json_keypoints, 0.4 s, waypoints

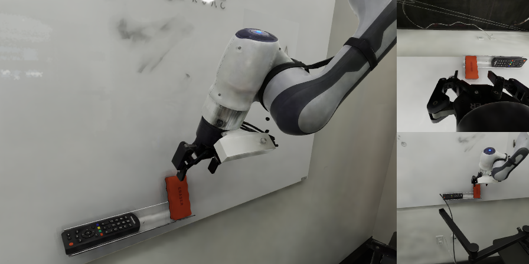R 557 232 334, 42 -7 -90, 18 98 1, 88. Camera 172 644 574, 66 -71 -23, -72 -69 5
{"arm": {"points": [506.3, 240.2, 442.5, 547.6, 178.6, 333.7, 566.9, 285.2, 334.7]}}

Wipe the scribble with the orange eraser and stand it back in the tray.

{"arm": {"points": [516.2, 243.6, 430.3, 560.2, 182.8, 322.2, 580.5, 289.2, 324.9]}}
